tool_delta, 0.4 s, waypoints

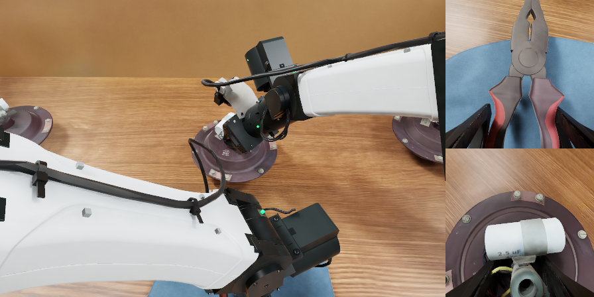R 19 443 438, -42 79 44, 69 -3 72, 39. L 9 489 202, -10 89 45, 98 2 18, 57. Camera 531, -1 74 67, 100 1 0

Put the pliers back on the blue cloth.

R500500500500500500493 L504498502501502500483
